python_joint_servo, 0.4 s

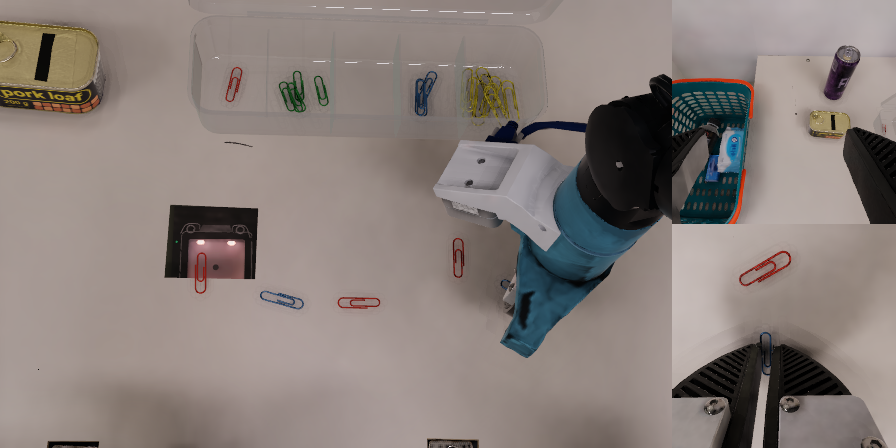R joints 16 85 -40 3 51 -45, 200 -212 14, -5 4 -100, 87 -49 -6, 6. L joints -1 42 -69 0 68 0, 213 290 338, 80 0 -60, 1 -100 2, 94. Camera 7 -11 699, 34 -7 -94, -1 -100 7
right.servo_j([0.277, 1.491, -0.698, 0.061, 0.894, -0.779])
right.gripper.move(0.006)
left.servo_j([-0.013, 0.739, -1.202, -0.006, 1.191, 0.004])
left.gripper.move(0.094)

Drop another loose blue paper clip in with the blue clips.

right.servo_j([0.380, 1.442, -0.874, 0.006, 0.998, -0.528])
right.gripper.move(0.002)
